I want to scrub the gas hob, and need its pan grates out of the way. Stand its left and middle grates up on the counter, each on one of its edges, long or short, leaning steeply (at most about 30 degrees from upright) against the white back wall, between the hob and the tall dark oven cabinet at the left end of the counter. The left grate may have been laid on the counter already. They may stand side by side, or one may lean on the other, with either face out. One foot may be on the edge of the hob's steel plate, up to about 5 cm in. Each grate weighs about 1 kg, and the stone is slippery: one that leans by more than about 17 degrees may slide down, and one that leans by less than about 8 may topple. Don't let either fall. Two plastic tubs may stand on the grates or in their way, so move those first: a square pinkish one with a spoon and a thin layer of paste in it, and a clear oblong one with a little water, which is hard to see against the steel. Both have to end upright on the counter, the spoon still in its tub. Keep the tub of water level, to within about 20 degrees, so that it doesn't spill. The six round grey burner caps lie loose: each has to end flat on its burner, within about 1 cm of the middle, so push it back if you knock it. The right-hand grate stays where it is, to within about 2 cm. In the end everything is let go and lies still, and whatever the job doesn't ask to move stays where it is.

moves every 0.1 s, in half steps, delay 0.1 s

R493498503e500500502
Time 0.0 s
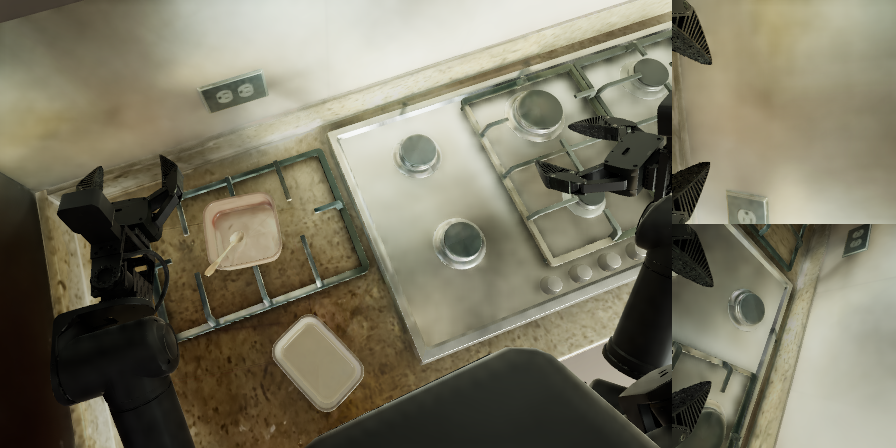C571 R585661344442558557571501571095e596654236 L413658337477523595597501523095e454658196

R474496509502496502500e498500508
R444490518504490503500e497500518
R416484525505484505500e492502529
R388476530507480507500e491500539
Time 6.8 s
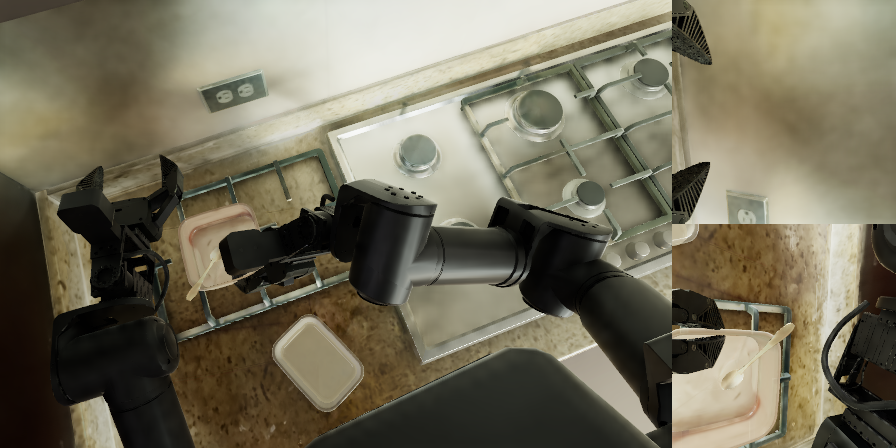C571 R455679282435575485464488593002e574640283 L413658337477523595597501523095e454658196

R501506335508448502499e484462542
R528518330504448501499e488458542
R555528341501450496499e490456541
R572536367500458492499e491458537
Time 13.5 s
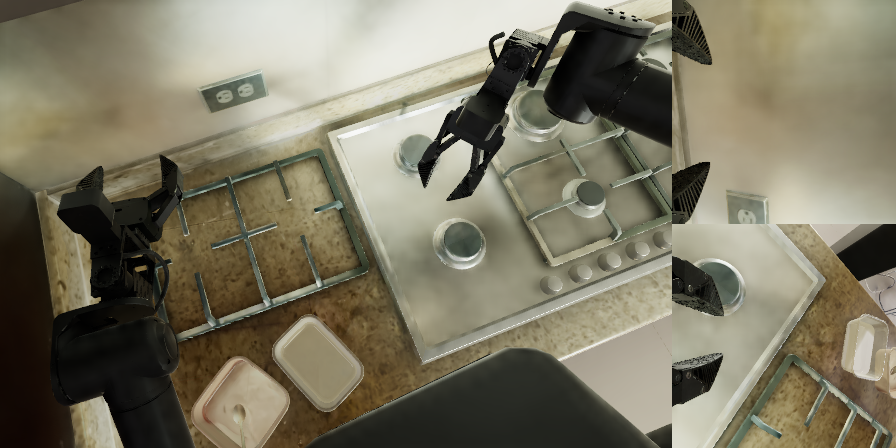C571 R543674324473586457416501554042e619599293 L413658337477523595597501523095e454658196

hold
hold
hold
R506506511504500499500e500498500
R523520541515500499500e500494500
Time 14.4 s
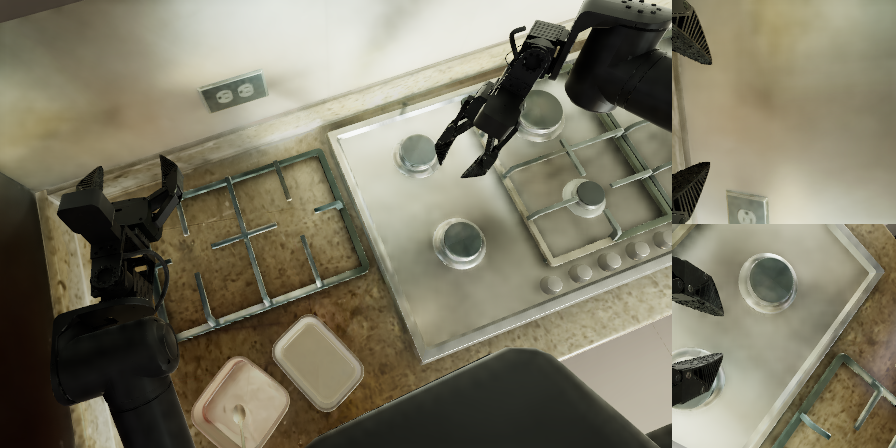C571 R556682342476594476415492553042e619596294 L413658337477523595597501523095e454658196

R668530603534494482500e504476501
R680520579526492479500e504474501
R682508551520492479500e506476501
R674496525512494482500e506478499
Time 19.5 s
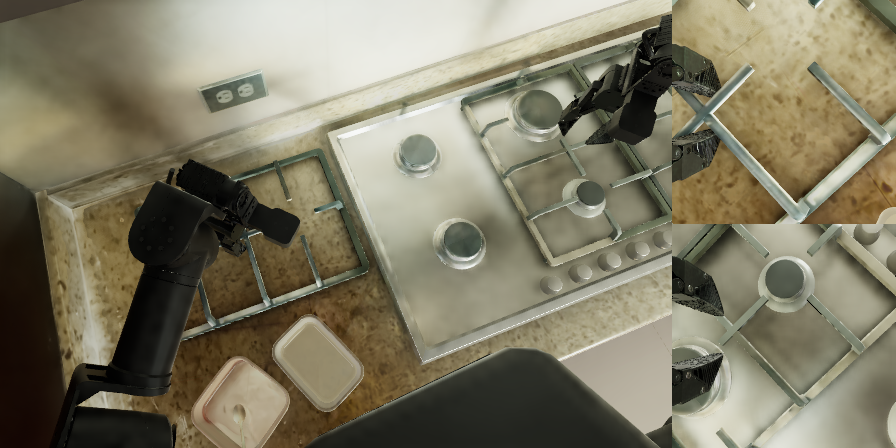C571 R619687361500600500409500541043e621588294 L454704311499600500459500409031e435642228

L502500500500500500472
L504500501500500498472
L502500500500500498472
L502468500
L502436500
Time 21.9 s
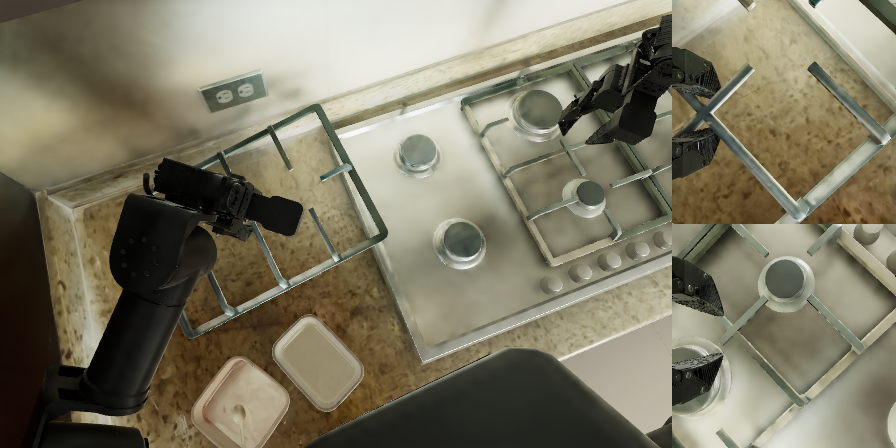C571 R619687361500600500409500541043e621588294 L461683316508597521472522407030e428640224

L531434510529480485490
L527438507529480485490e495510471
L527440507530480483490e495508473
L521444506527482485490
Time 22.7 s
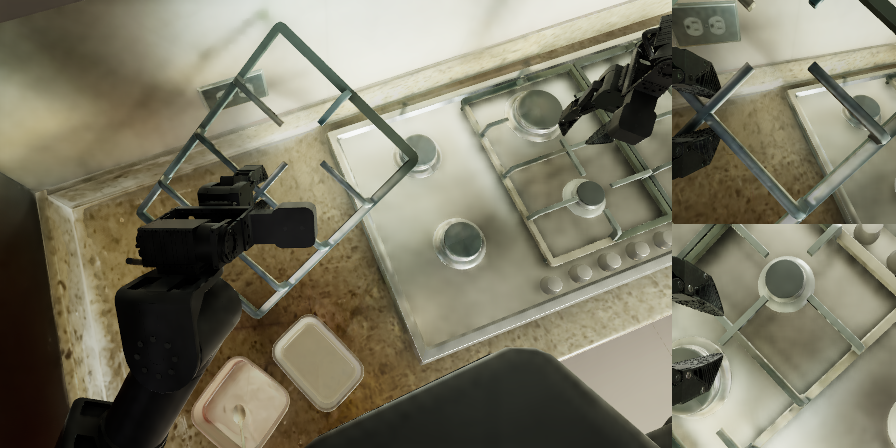C571 R619687361500600500409500541043e621588294 L470659320515578561508560421030e432647212

L507458516528480481490
L503462517526480481490e532520473
L501466518526480481490
L495470524526478483490
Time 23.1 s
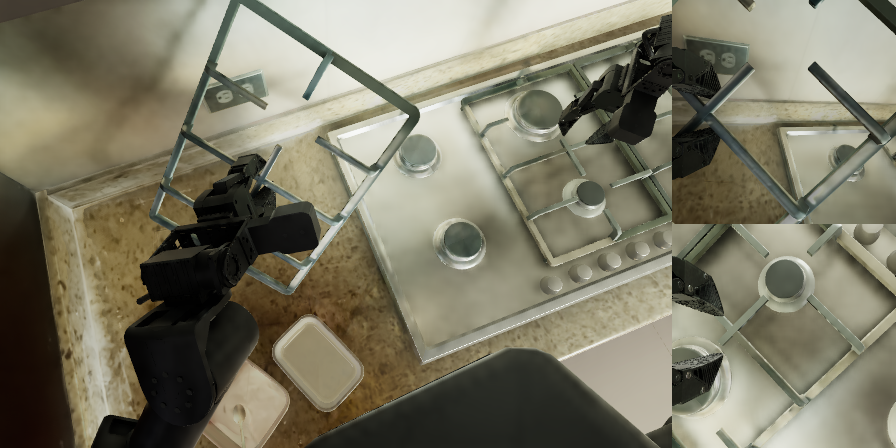C571 R619687361500600500409500541043e621588294 L471651324515562577527572436030e439652206

L491474525526476483490
L487480528525476484490
L485486528525474484490
L480496531523472484490
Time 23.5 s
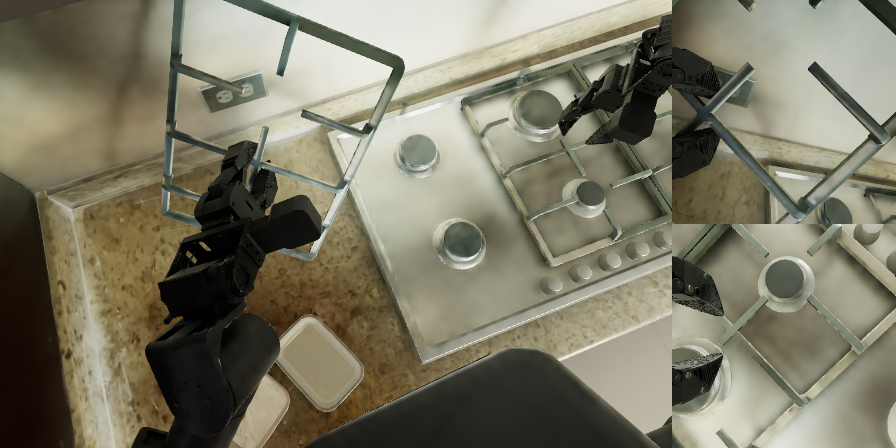C571 R619687361500600500409500541043e621588294 L470646329509547588544577454030e446655202

L478502532521472486490e531508498
L475508534519472487490e523504506
L478506539520472490490
L480506541518472489490
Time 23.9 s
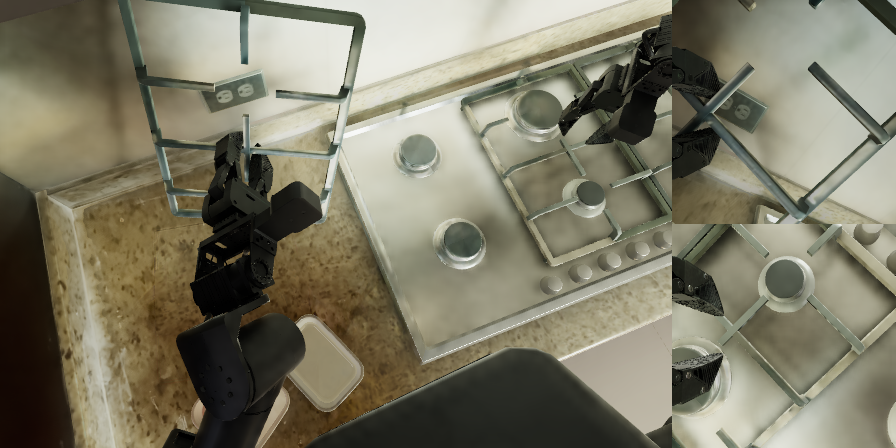C571 R619687361500600500409500541043e621588294 L464646337492531595561577480030e455657202

L483514535514474490490e536502525
L487508526509482494490e507498526
L494498523509486498490
L495492526509486496490
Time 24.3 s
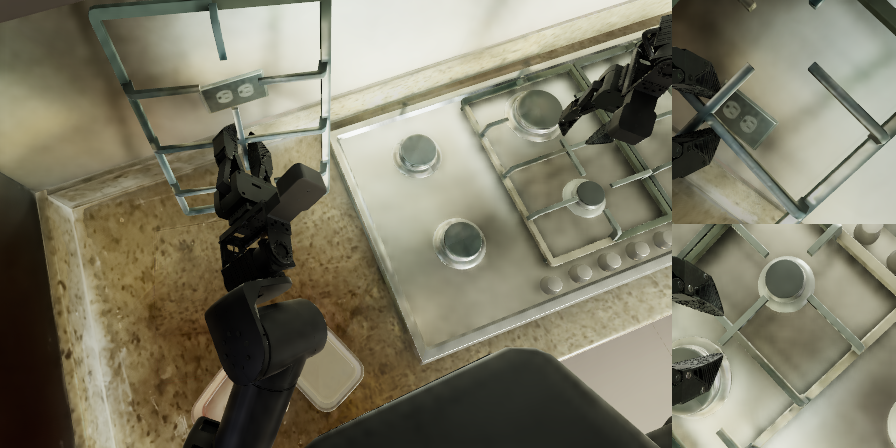C571 R619687361500600500409500541043e621588294 L459650343478525594568573497030e462658206

L498498522507486495490e507496530
L493496517507488497490e490494529
L497486516506494503490
L499486516506494501490
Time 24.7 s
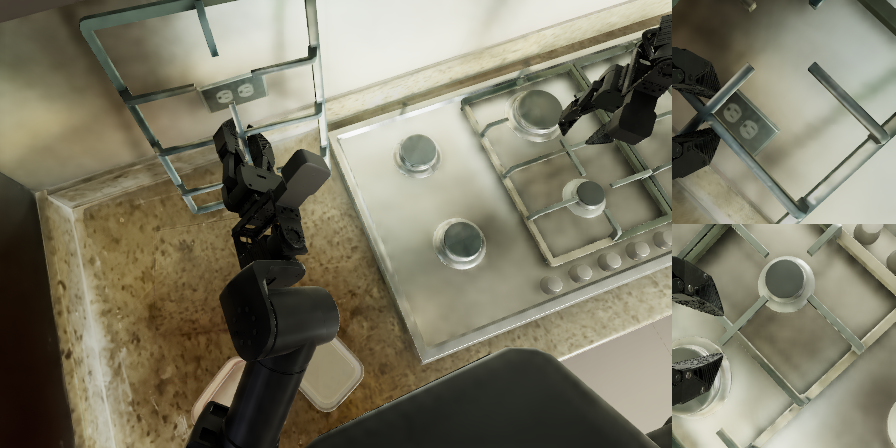C571 R619687361500600500409500541043e621588294 L458652346470524593571570505030e464657210

L501488516506492499490
L499488516506490499490e495492528
L499488514504492499490e480492529
L500482510
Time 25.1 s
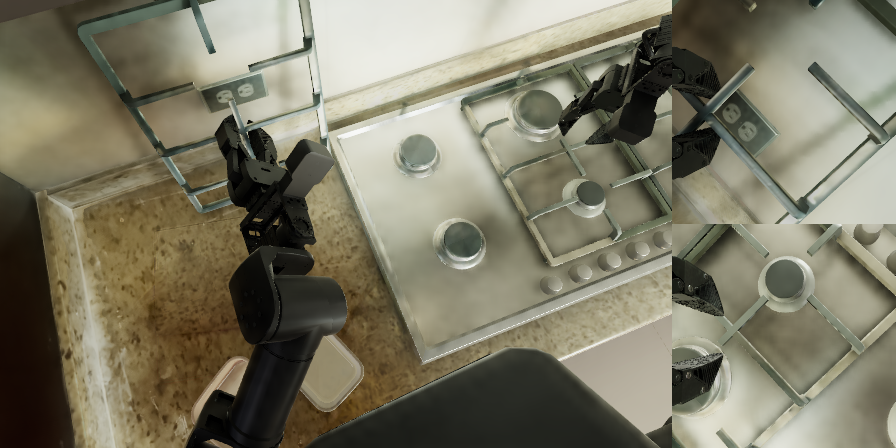C571 R619687361500600500409500541043e621588294 L458653349465524591572568510030e465656214

L501480506506500503490
L502486502
L502486502
L502486502
L502486502
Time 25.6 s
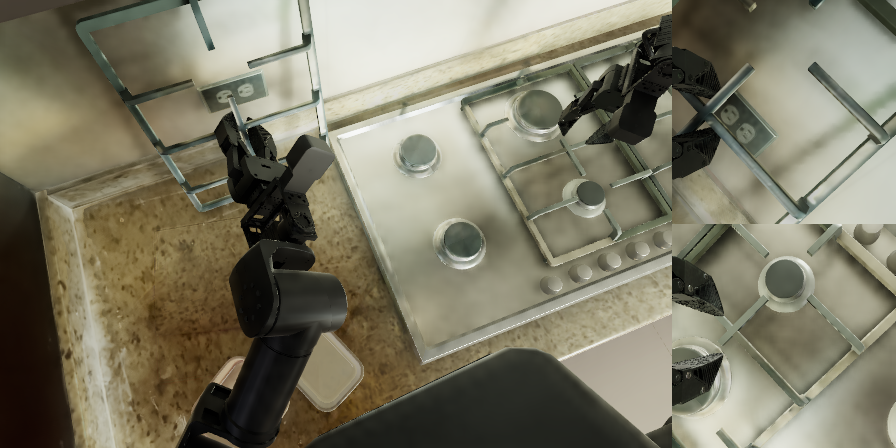C571 R619687361500600500409500541043e621588294 L458652349465523591572569511030e464656216

L502490502
L500494500
hold
hold
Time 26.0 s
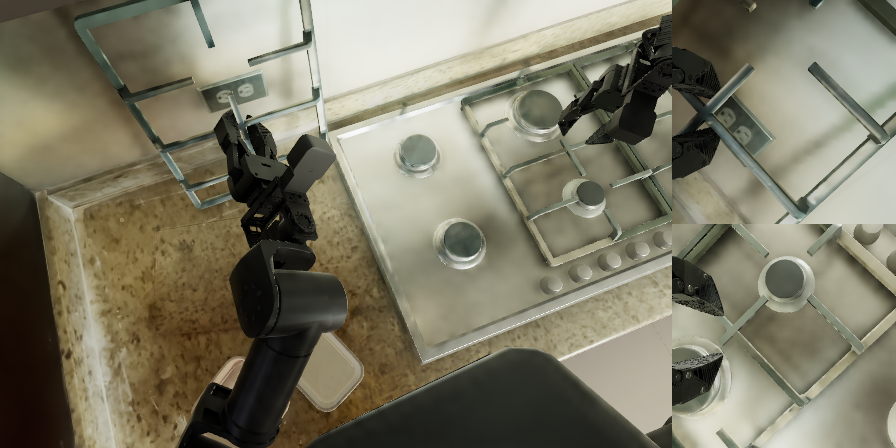C571 R619687361500600500409500541043e621588294 L458651350464522591571569512030e464656216

hold
L498508510
L495516517
L493524517
L491516513e469494512
L493510513e461492515
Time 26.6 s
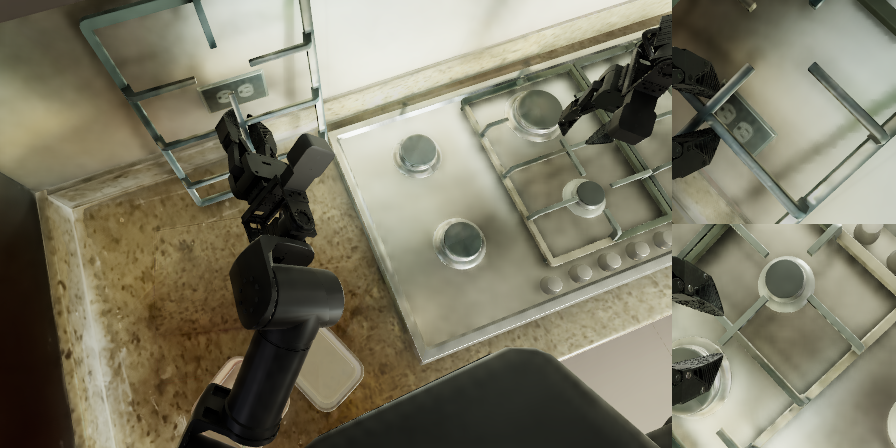C571 R619687361500600500409500541043e621588294 L457654352465521591572569512030e464655216

L492506511
L492508509
L497516506
L493514505e473494505
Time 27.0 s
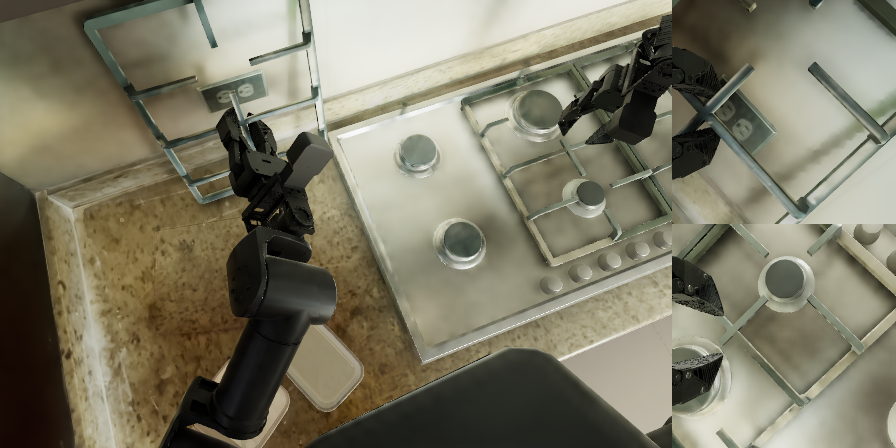C571 R619687361500600500409500541043e621588294 L457655354465521591571569512030e459654218

L495510503e473494505
L494504501
L496504499
L496504499
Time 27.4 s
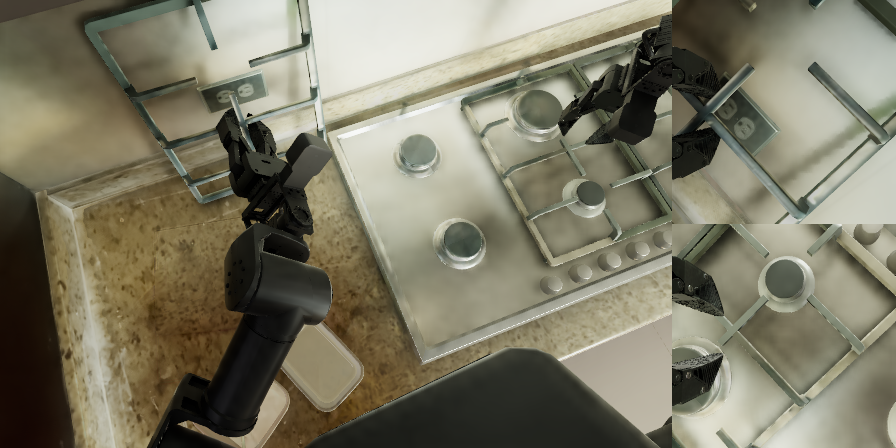C571 R619687361500600500409500541043e621588294 L456657354465521591571569512030e457654219

L496504499
L498504500
L498504500
L498504500
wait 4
L498502500500500500538
L498502500502500500538
L500504500500500500534
L505514497496502499517
L505512497498502500505
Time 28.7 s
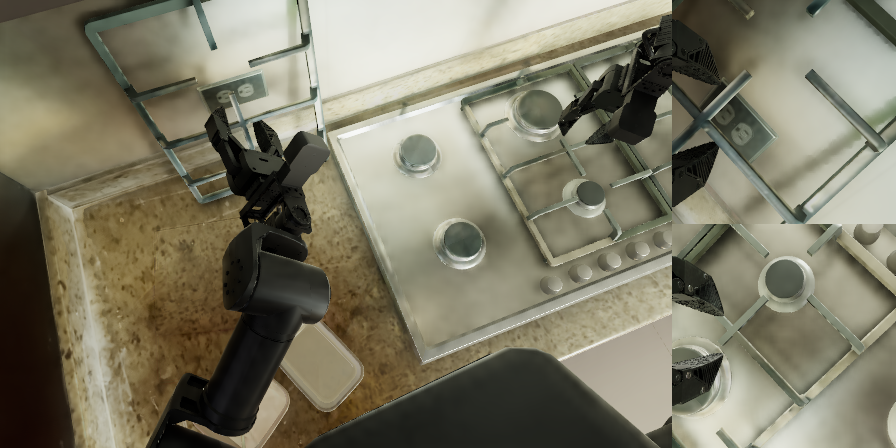C571 R619687361500600500409500541043e621588294 L456655355464519591571569513064e456654219

L502506498
L502506498
hold
hold
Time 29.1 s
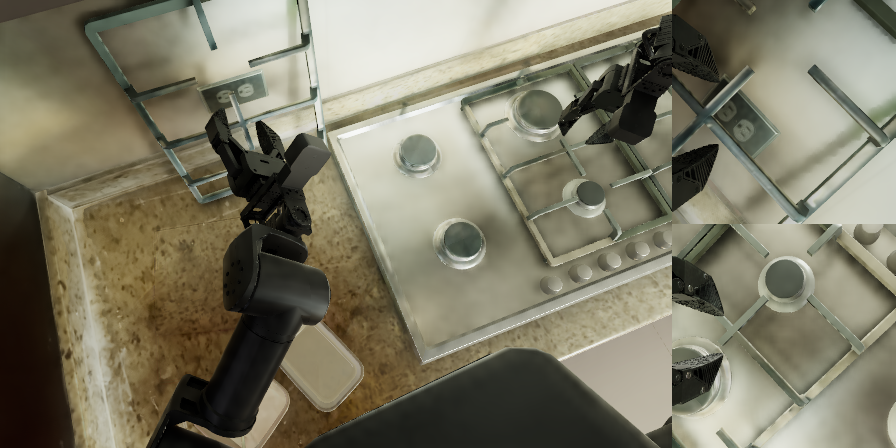C571 R619687361500600500409500541043e621588294 L456656354465520591571569513067e456654219

L511494474
L521488445
L525488442
L516490440501500496500
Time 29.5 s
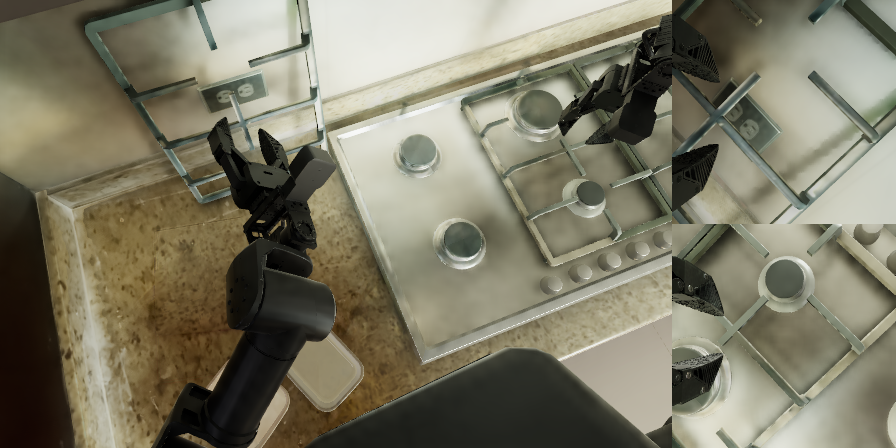C571 R619687361500600500409500541043e621588294 L458655348464520591571569513067e456655215

L507488432501498494500e484506456
L503492454e481502472
L474496475504498491500
L443500477507496483500
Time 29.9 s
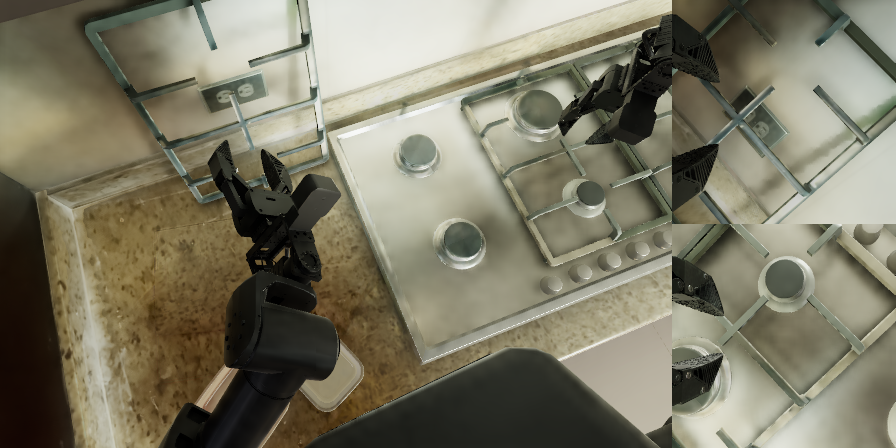C571 R619687361500600500409500541043e621588294 L459653338465520591573566514067e454656207

L422502471508492481500
L451504480504494489500
L452504483504496489500
L443504481505496483500e483498462
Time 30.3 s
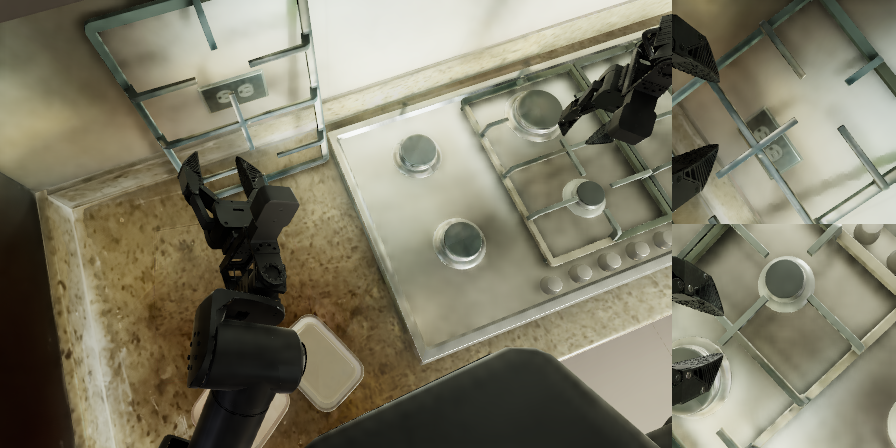C571 R619687361500600500409500541043e621588294 L449654334464520591580557519067e452657199

L421504475505492483500e484496458
L444498483506494491500
L446502482504494489500
L439504480505494483500
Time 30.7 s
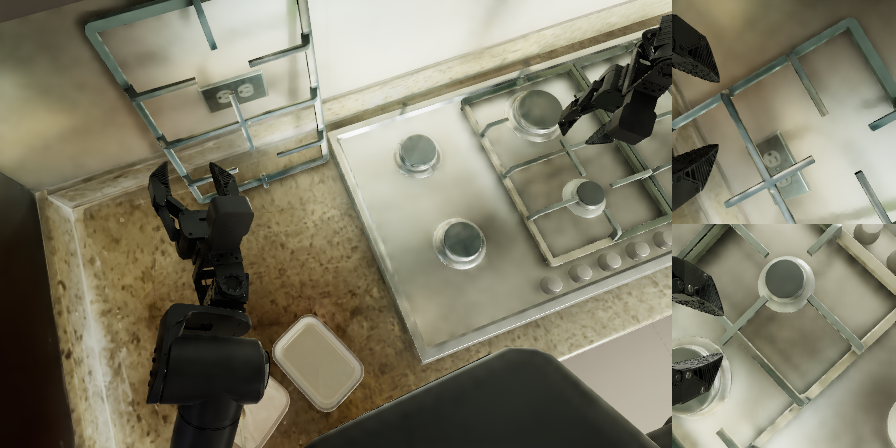C571 R619687361500600500409500541043e621588294 L437654330463521591585548523067e450656192

L423500475508492481500
L446502482505494487500
L446502482504494489500e488494477
L441500481507496483500e486494475
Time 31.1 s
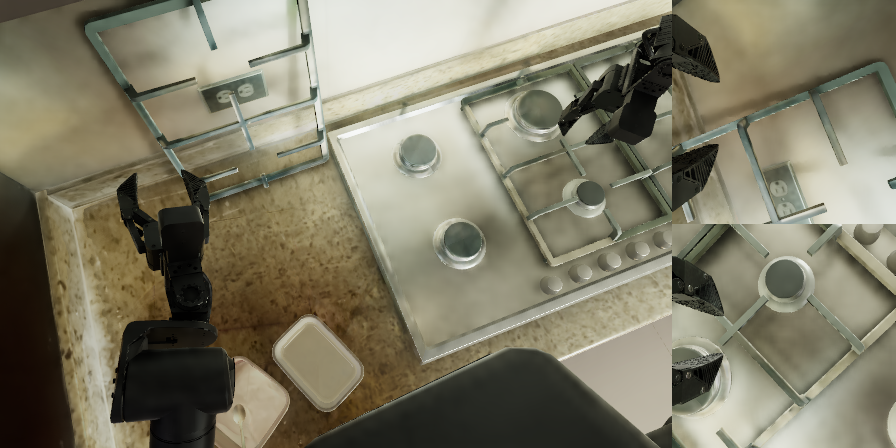C571 R619687361500600500409500541043e621588294 L426655326463522590589537528067e450656186

L419500474507492483500
L445504481504494489500
L446504482504494489500
L439504480507494483500
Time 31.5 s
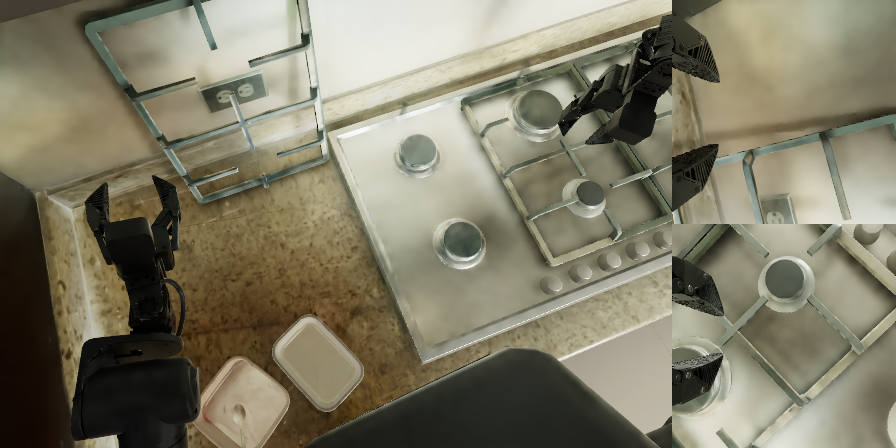C571 R619687361500600500409500541043e621588294 L415655323462521590591525532067e449655182

L425504476507492483500e491494484
L446504482504494489500e484494489
L452502485502494492500
L460502486504496491500
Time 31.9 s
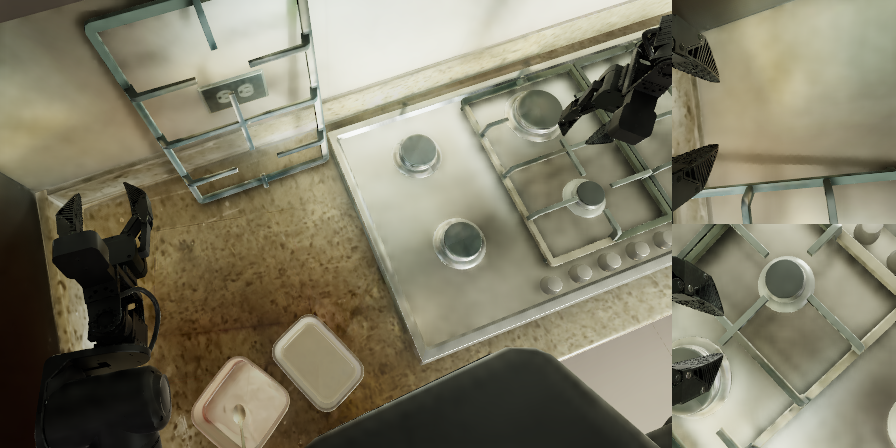C571 R619687361500600500409500541043e621588294 L404656319462522590592514536067e448655180

L462502487504496491500
L470502488502498492500
L475500491501498494500e483494493
L477500494503498496500e481492492
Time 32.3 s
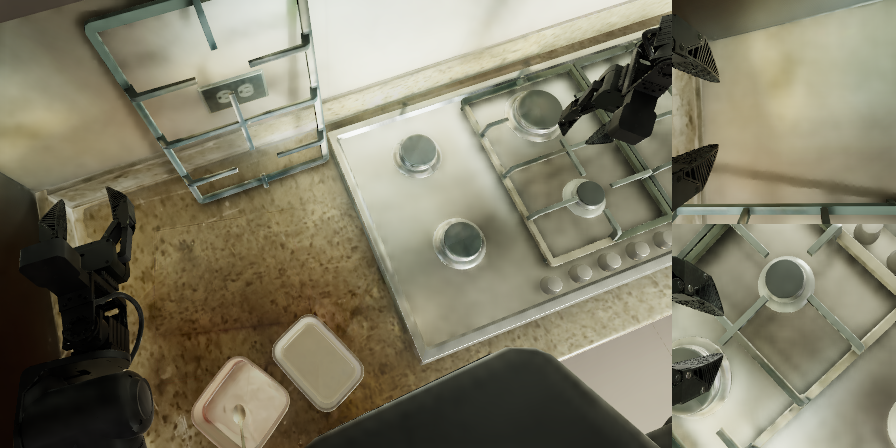C571 R619687361500600500409500541043e621588294 L398656317462523590592508538067e448654179

L479500494502498498500
L483504493501498496500
L485500495
L485502495501498496500
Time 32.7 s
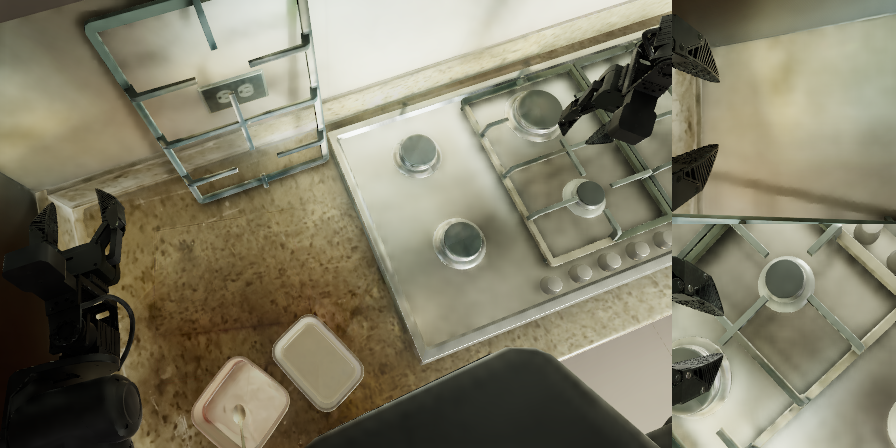C571 R619687361500600500409500541043e621588294 L394656316461522589592505539067e446654178

L489502496
L494500499e489496496
Le489496496
hold
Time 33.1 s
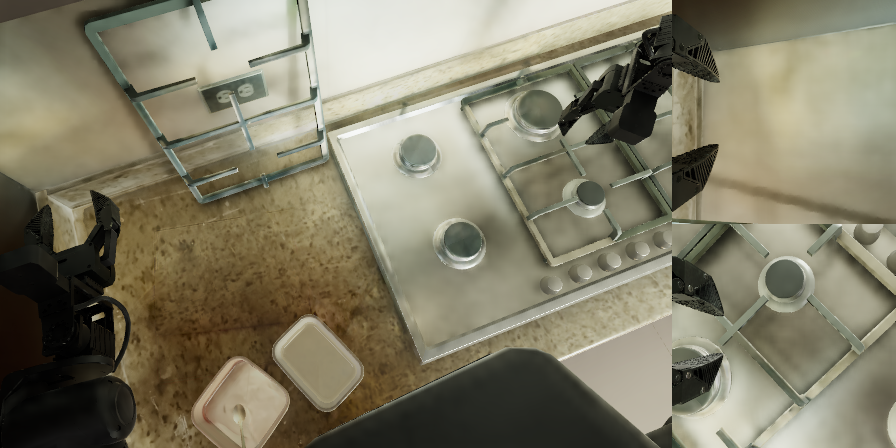C571 R619687361500600500409500541043e621588294 L392656316461523589592503540067e445653178

hold
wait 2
R503512496500500500505
R503524494500500500505
R506530491
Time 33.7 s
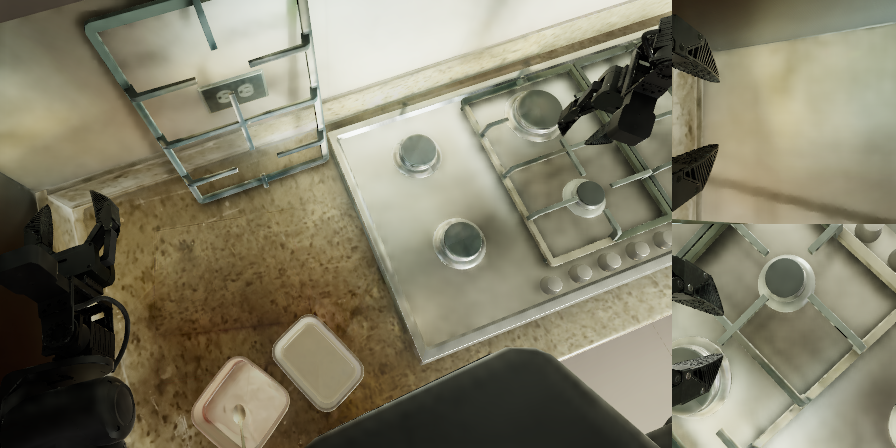C571 R619688361499600501409499541045e621588294 L392656316461523589592503539067e444653178

R504530491
R502530492
R501522494
R501524496
